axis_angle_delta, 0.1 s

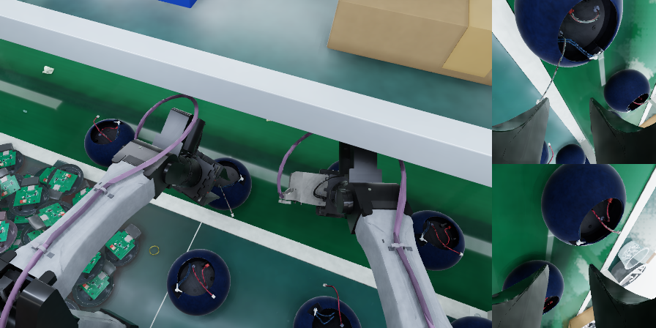R 440 -118 159, 49 10 -87, 84 21 50, 40. L 356 164 156, 45 -10 -89, 86 -22 46, 41. Camera 60 -17 809, 48 19 -85, 37 -93 0

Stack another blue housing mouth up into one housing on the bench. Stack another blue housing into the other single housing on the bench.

right position: 3.9 0.3 0.2; rotation: 0.71 0.00 0.70 1.5; gripper: 4.0
left position: 3.4 0.9 0.4; rotation: -0.59 -0.45 0.67 2.4; gripper: 4.2
